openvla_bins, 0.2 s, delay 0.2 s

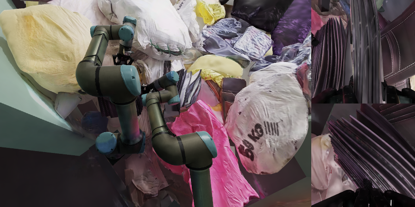R -97 -65 1226, -67 30 68, -67 -64 -38, 0. L -229 -226 1134, -28 79 55, -90 -3 -43, 43. Camera 1247, 0 -34 -94

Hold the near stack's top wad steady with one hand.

128 128 128 128 128 128 0 129 129 133 129 128 128 10
